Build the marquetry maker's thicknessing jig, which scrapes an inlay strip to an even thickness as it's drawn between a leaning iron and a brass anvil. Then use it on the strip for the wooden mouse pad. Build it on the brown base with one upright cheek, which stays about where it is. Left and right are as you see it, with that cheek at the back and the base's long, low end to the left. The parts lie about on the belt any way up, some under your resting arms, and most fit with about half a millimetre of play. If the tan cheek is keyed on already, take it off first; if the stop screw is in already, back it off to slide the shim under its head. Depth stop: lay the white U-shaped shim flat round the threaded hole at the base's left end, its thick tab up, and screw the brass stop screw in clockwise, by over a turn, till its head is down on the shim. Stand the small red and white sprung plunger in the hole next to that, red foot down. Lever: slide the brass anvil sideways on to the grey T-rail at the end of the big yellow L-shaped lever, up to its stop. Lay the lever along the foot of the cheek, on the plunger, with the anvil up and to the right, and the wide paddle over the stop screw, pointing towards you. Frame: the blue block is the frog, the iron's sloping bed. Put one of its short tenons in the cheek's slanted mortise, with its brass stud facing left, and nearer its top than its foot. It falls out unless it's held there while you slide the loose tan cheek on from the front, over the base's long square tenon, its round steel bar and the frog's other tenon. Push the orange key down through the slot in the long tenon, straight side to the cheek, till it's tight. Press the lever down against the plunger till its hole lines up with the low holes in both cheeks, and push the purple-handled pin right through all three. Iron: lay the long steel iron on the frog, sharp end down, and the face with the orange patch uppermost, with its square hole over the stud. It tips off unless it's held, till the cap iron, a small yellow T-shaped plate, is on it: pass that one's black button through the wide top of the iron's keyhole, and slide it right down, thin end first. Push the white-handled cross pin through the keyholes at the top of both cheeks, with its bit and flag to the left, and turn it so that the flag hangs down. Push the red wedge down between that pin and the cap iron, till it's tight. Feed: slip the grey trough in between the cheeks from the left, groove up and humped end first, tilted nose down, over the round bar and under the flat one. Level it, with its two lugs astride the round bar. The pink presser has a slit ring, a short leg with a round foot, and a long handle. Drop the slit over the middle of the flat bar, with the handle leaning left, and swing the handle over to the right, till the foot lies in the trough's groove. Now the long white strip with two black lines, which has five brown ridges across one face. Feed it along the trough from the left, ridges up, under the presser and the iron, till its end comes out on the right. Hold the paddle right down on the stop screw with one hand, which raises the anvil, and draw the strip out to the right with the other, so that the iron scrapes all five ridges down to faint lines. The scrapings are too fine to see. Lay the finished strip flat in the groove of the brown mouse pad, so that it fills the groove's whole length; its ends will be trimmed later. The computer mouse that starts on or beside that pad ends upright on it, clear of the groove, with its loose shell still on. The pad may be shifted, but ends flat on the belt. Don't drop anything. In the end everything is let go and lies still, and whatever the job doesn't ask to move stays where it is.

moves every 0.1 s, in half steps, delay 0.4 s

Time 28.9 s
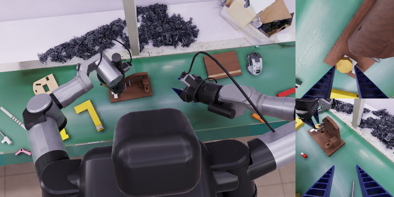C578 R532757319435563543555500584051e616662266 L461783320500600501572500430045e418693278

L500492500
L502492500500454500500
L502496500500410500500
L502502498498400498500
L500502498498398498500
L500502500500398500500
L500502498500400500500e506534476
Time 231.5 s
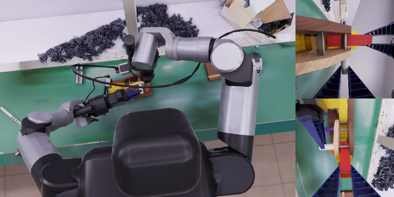C578 R500747327493600500485499599024e556649304 L495759312593502538501400502015e407702264

hold
R500500500500500500514 L500500500500500498514
R500500500500500500510 L500500500500500498509
R500500500500500498507 L500500500500500500506
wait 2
L502498498
L502498498
hold
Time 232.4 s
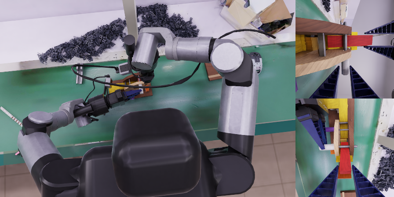C578 R500747327493600499485499599033e556649304 L495759312593501538501400502025e408702264

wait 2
R502482500 L483498491
R504462500 L465498483
R504450502502502504500 L451502480
R504450500 L451502480500500504500
R529464492504518522500 L428500497504496530519
R549476485509534541500 L409496511508496555519e406394475
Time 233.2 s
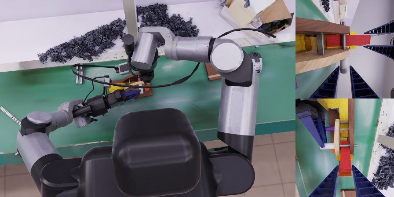C578 R500745327494600499485500599033e557648304 L493758312593501538500400502025e406700263

R570504477509538545500 L404486523512496559510e416384472
R568526469507534547500e658526427 L410488528514496559500
R575546465507536545500e645540412 L406502525512496559500
R575552467507538545500 L406508525510496557500
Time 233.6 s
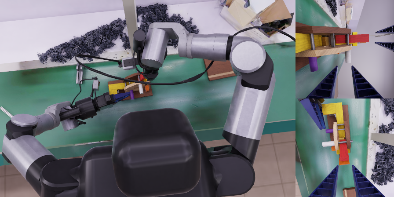C578 R504736328481598505496494600033e569643301 L478760310591516539517402500037e396692260

R569564463505534544500 L406518525508498555500
R569574467505536542500 L406520527510498555500
R552564472502528534500 L404528527510496557500
R540552479502522528500e542572423 L406532527510496555500
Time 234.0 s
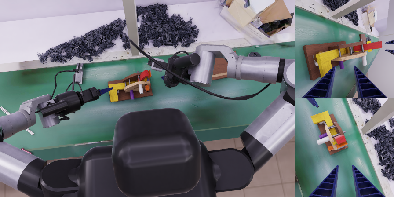C578 R518741325453585523527490596033e600647286 L457760316574550546559420493043e384671255

R531536488501516516500 L408536527512496557500
R518520495501512510500 L408544525512494559500
R508510499502506506500 L435538515507496547500
R504508496 L455530511506498532500
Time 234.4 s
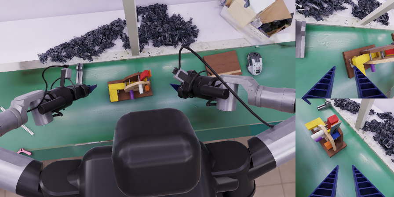C578 R529753320438568538549496587033e615658269 L436766322546573551587452490043e382662253

L469522508504498522500
L478518502501498514500
L488508503501498508500
L490506501
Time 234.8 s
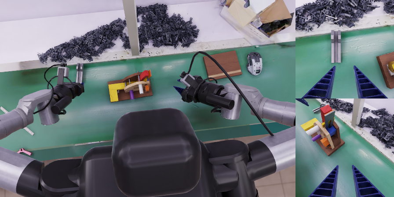C578 R533757319436564543555499583033e618666261 L420774327514580558599489491043e382666253

L496504498
L498504500
hold
hold
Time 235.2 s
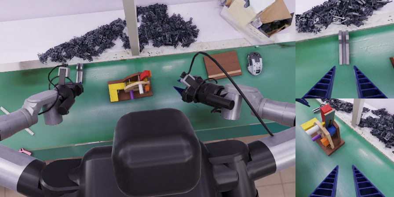C578 R533758319436564543555499583033e618666261 L416776328506580560600499492043e383670254

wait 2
L500522504
L499536510
L497532508
L495526508
L499524508
L500520506502500502500
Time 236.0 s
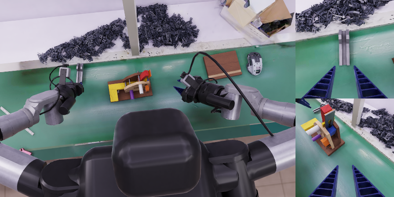C578 R533758319436564543555499583033e618666261 L416779329506580560600499492043e384672255

L498516506
L498516502
L498514504
L500508502
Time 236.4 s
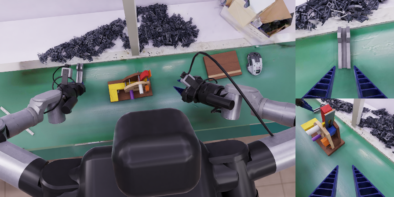C578 R533758319436564543555499583033e618666261 L416785331506580560600499492043e386676256

L498508504
L500510504
L500508502
L498504500500500500460
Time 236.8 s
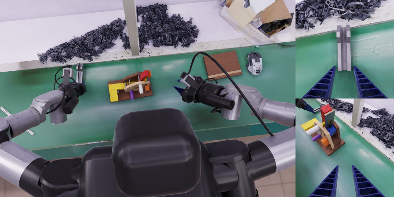C578 R533758319436564543555499583033e618666261 L416788332505579560600500492043e387679256

L498500502500500500460
L498500500500500500471
L498500500500500500471
L498500500500500500471
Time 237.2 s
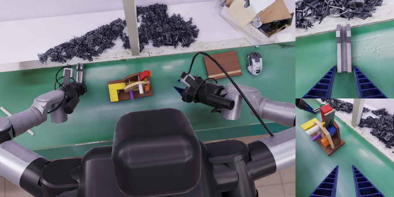C578 R533758319436564543555499583033e618666261 L416789332505579560600500492036e387680257

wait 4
L499476492
L499452484
L505444486
L511448487498504500490
L530448480489526511490
L550444478480548521490
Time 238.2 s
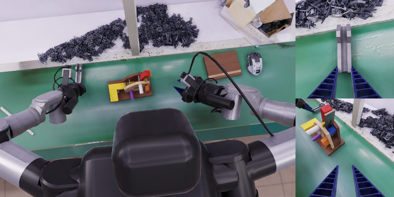C578 R533758319436564543555499583033e618666261 L415786331505580560600500492030e386678256

L564444481478556522490
L563446483478556524490e521448538
L568448479478556524490e523464536
L574446479478556522490
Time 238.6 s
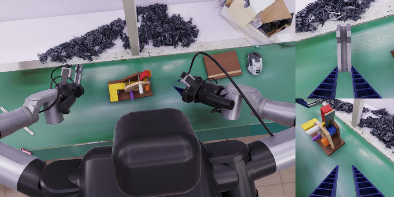C578 R533758319436564543555499583033e618666261 L418776326507584554598505479030e384667257

L572446481478556522490
L568448479478556524490
L564452481478556524490e547496547
L561458482478556524490e551508548
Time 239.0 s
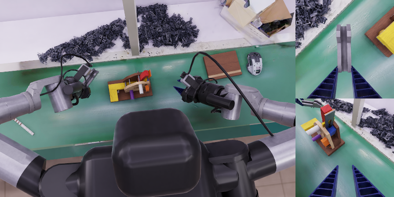C578 R533758319436564543555499583033e618666261 L430766320509594534579514440030e389656266

L559482494485534513490
L554500506493518508490
L532510506498508504490
L524508504
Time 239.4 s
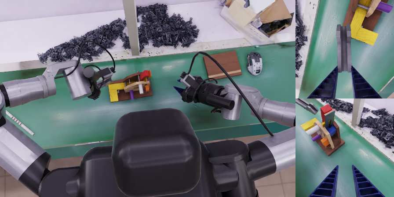C578 R533758319436564543555499583033e618666261 L443757314501599514545512411030e399651276

L512506503
L508504501
hold
hold
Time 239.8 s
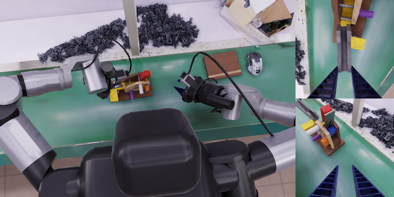C578 R533758319436564543555499583033e618666261 L453756314498600509533509406030e407653283

hold
hold
L504502500
L508506503
